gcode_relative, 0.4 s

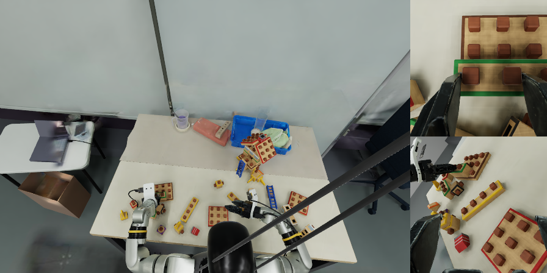R 272 -57 127, 39 87 -31, 56 -49 -67, 78. L 329 315 60, 68 14 -72, 18 -98 -2, 45. Camera -103 78 1016, 66 -1 -75, 2 -100 3

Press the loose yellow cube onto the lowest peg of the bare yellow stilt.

T1 G91 G1 X37.7 Y9.2 Z-20.5 A-13.9 B-3.1 C-5.6 S78.2
T2 G91 G1 X-0.7 Y-0.1 Z-0.9 A0.0 B0.0 C0.0 S0.0
